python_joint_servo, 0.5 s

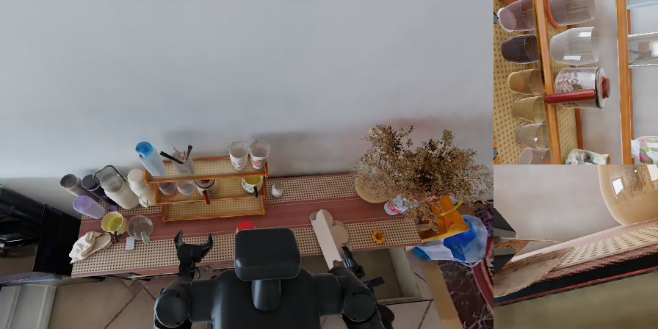R joints 62 -23 -21 -96 -124 33 37, 168 -399 269, 98 16 -14, -18 27 -95, 11. L joints 71 9 7 -148 7 2 -2, 250 237 409, 95 -12 -29, -13 -99 -2, 107. Camera 6 55 1490, 44 -3 -90, -4 -100 1
right.servo_j([1.080, -0.406, -0.364, -1.672, -2.166, 0.583, 0.652])
right.gripper.move(0.011)
left.servo_j([1.247, 0.159, 0.115, -2.590, 0.118, 0.038, -0.038])
left.gripper.move(0.107)

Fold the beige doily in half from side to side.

right.servo_j([1.059, -0.414, -0.383, -1.649, -2.037, 0.514, 0.716])
right.gripper.move(0.000)
